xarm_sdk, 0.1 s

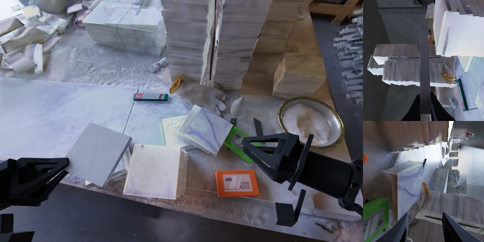R 474 -95 117, 45 84 -31, 14 27 95, 38. L 409 255 148, 49 -87 -1, 0 1 -100, 11. Camera 349 8 448, 47 10 -88, 7 -99 -7
right.set_servo_cartesian([474.1, -94.7, 117.0, 108.0, 0.3, 151.6])
right.set_gripper_position(361)
left.set_servo_cartesian([409.1, 255.0, 148.4, -90.5, 0.0, -150.9])
left.set_gripper_position(103)

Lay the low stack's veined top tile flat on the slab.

right.set_servo_cartesian([477.7, -91.0, 96.6, 110.0, -0.7, 149.0])
right.set_gripper_position(369)
left.set_servo_cartesian([404.1, 283.0, 139.5, -92.3, -0.1, -151.1])
left.set_gripper_position(0)
